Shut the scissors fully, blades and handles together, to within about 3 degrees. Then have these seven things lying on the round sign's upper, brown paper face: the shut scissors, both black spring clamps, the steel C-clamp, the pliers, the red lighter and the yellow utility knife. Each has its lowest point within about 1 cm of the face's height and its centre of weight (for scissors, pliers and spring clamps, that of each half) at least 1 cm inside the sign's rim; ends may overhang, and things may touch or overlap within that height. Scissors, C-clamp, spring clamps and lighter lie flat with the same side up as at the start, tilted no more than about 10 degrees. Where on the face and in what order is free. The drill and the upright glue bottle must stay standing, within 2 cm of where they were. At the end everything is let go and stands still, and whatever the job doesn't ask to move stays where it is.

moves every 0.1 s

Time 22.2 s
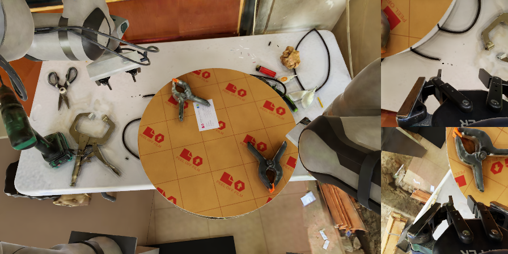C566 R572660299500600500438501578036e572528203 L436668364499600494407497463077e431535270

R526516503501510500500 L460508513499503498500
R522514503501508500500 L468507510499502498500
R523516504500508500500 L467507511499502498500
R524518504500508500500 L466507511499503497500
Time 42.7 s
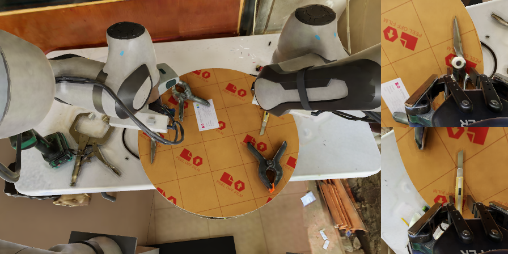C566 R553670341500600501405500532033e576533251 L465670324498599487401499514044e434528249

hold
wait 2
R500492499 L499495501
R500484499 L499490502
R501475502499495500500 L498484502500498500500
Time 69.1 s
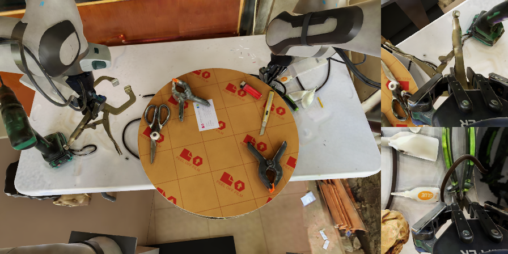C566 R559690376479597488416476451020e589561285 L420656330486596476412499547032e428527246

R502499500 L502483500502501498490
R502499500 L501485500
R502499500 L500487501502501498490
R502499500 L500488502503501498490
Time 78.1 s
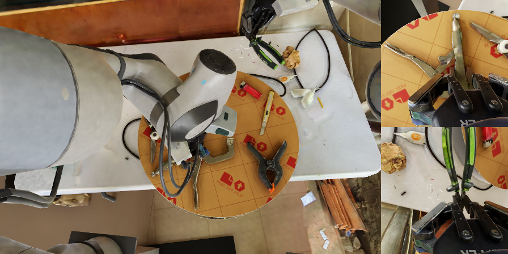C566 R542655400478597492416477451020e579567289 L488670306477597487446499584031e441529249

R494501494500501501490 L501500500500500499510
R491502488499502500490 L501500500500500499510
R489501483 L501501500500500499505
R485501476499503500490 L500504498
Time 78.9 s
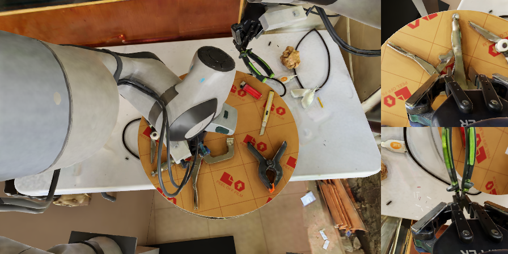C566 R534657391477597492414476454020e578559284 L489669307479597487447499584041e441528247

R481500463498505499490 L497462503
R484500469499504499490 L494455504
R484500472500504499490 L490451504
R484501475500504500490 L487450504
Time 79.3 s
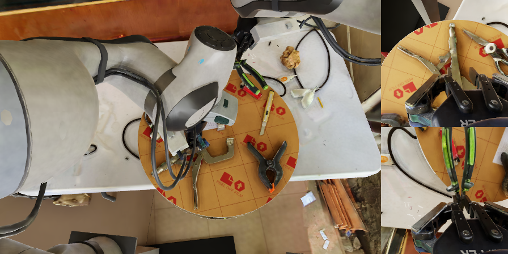C566 R529658381478597491413476457020e577553279 L488658307479597486447500585041e439527240

R483501475500504500490 L485450503
R487500481 L488462503
R487500482 L484464504
R486500482500503500490 L479466504
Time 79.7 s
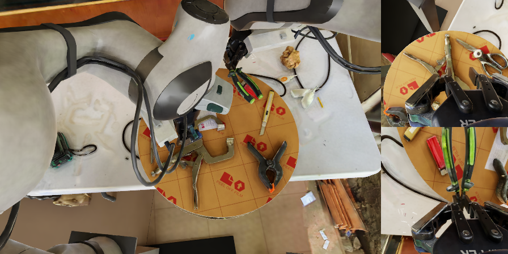C566 R525660374478597491412476459020e576549276 L484645308479597488447499585041e435526230

R484501480499503500490 L473463506
R487500485500503500490 L478470506
R489502488 L473474507
R491505492500503500490 L467479507
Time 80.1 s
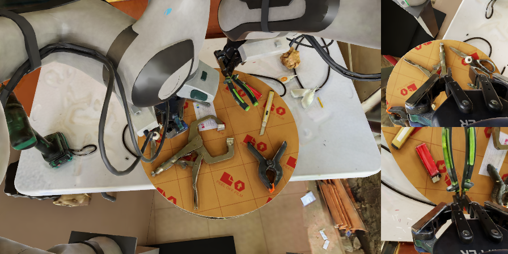C566 R521661369478597491411476460020e575547273 L476637309479597487447500585041e432526224

R492508492500503500490 L460480508
R492507495 L465485506
R492507496 L461486506
R492506498 L457486506501500503500
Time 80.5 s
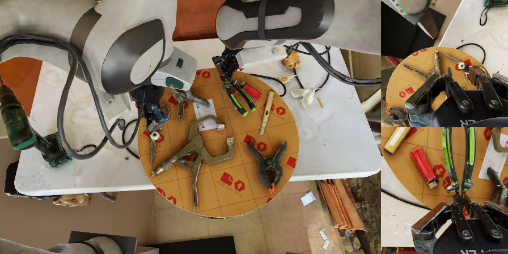C566 R520664366479597491411477462020e574547273 L467631311481597486446502584041e430527219

R492507498500503500490 L451485508501500504500
R493505499 L458487507501500504500
R494505501 L457488507501500504500
R495506503 L454489507501500504500
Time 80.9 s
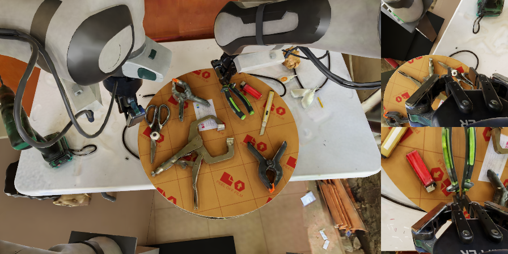C566 R520667364479597491410477463020e574547273 L455627313481597486446502584041e428527215

R496506504 L449488508501500504500
R496506505 L457490507501500504500
R496506506 L459494506501500504500
R496505506 L462498504501500504500
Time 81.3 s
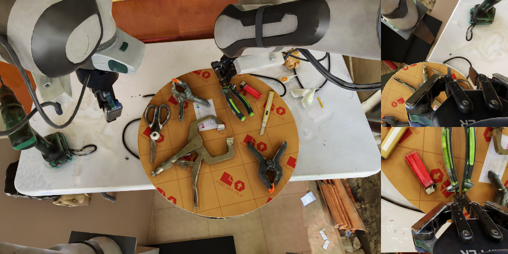C566 R520667364479597491410477463020e574547273 L444625315481597486446502584041e427528213

R496505507 L464501504501500504500
R496506507 L466501504501500504500
R495506507 L470501504502501504500
R495506507 L475500505502501504500
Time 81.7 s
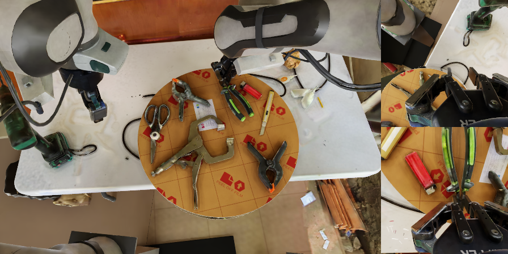C566 R520668364479597491410477463020e574547273 L437626315481597484446503584041e427528213

R495505507 L479502505502501504500
R495505507 L481503505502500504500
R495505507 L482504506503500504500
R495505507 L482505506503500504500
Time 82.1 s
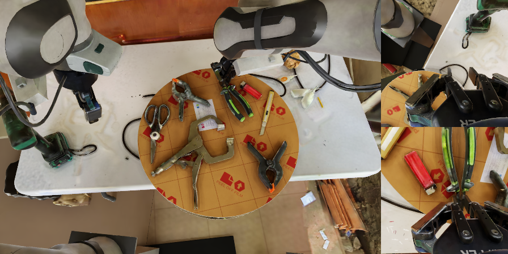C566 R519669364479597491410477463020e574547273 L434627315481597484446503584041e427528212

R496504506 L481505506503501504500
R497502506 L483504505502501504500
R498500505 L486502505502501503500
R498499505 L488500505502501503500
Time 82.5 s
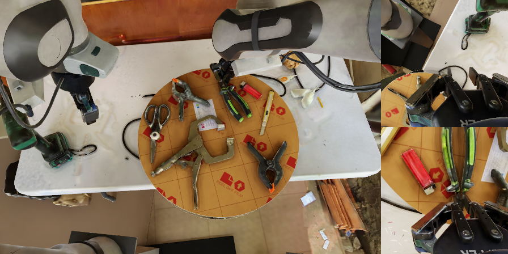C566 R519670364479597491410477464020e573548274 L433628315481597484446503584041e427528212

R498498504 L489500506503500504500
R498498504 L490500506503500504500
R499499503 L490500505503500504500
R499500502 L492500504502500503500
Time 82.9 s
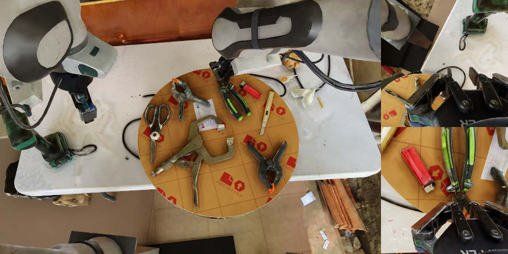C566 R518670365478597492410477464020e573548274 L431628316480597486447501585041e427528212

L495499502
L497499501
hold
R501499498
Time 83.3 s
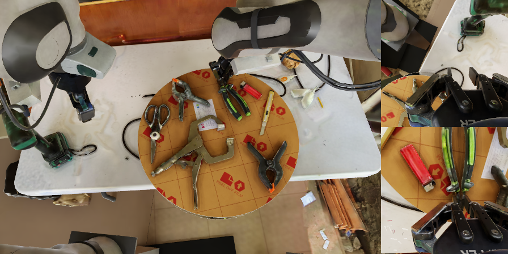C566 R518670366478597492410477464020e573549275 L430628317478597487447500585041e427528212

R501499498
R501499498
hold
hold
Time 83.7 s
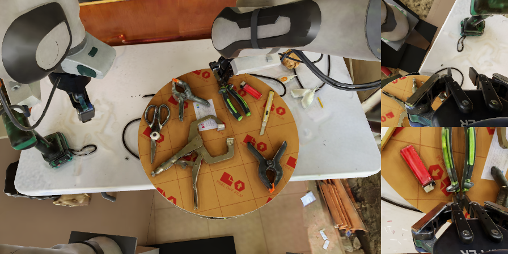C566 R518670366478597491410477464020e573549275 L430628317478597487446499584041e427528212

hold
R501499500500499500514
R501499500500499500510
R501499500500499500510
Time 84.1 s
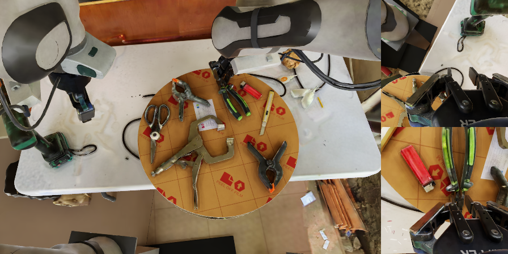C566 R518670366478597491410477464028e573549275 L430628317478597487446499584041e427528212

hold
R501501498
R501502498
R501502498
R501502498
R501502498
R501502498
R501502498
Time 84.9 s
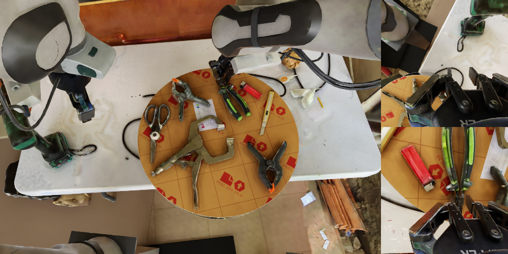C566 R518669366478597491410477464029e573549275 L430628317478597487446499584041e427528212

R502494500
R504486501
R512470499
R520455495
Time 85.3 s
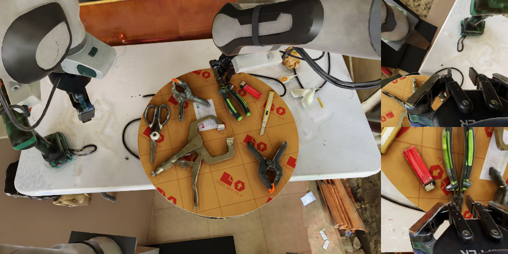C566 R519667366479597490410477463029e573547273 L430628317478597487446499584041e427528212

R535445488
R547442481
R556445473
R559450468
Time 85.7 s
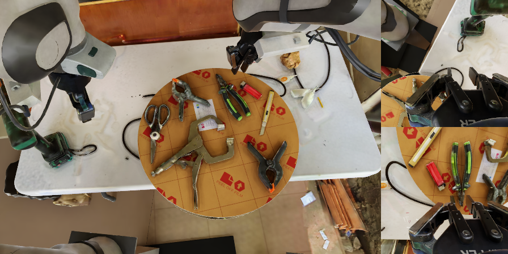C566 R531651363478597490410476463029e576539263 L430628317478597487446499584041e427528212

R557456468
R553461469
R542470475
R532478480
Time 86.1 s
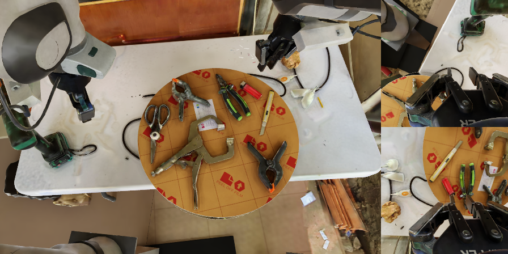C566 R545640356478597490410476463029e578533252 L430628317478597487446499584041e427528212

R518488486
R509494491
R504498495
R502499497
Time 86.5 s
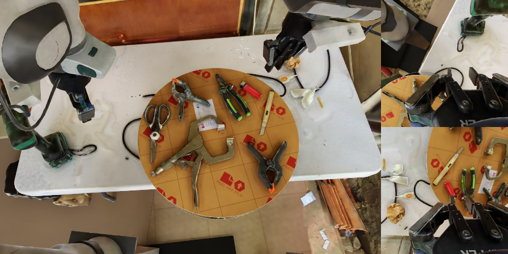C566 R549637353479597491410477463029e578531248 L430628317478597487446499584041e427528212

R502498497
R502498498
R502498498
R502498498
R502498499
R501498499
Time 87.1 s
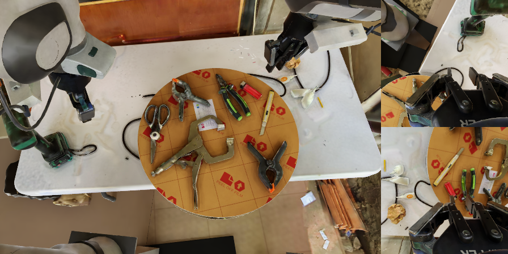C566 R550637353478597491410476463029e578531247 L430628317478597487447499584041e427528212

hold
hold
hold
hold
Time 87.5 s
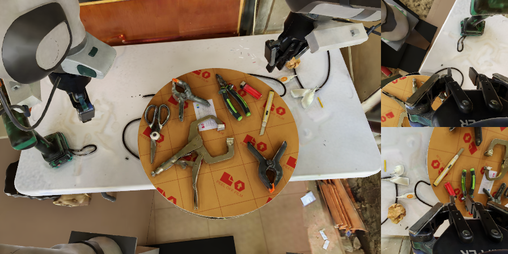C566 R550637353478597491410477463029e578531247 L430628317478597487447499585041e427528212

hold
hold
hold
hold
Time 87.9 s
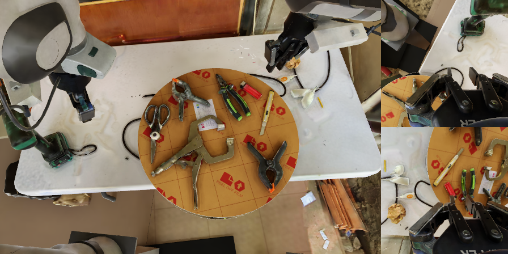C566 R550637353478597491410477463029e578531246 L430628317478597487447499585041e427528212

hold
hold
hold
hold
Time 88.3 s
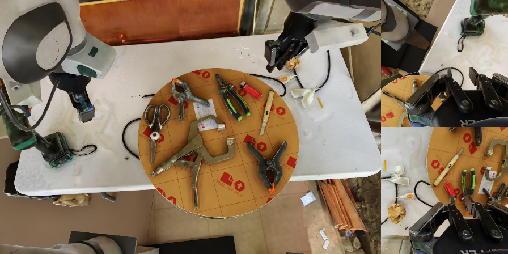C566 R550637353478597491410477463029e578531246 L430628317478597487447499585041e427528212

hold
hold
hold
hold
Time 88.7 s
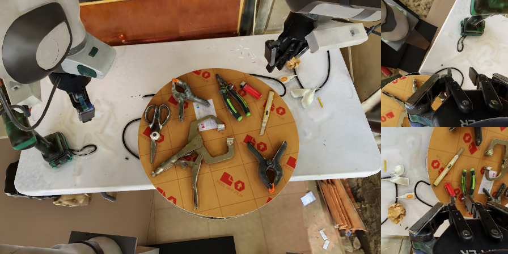C566 R550637353478597491410477463029e578531246 L430628317478597487447499585041e427528212

done
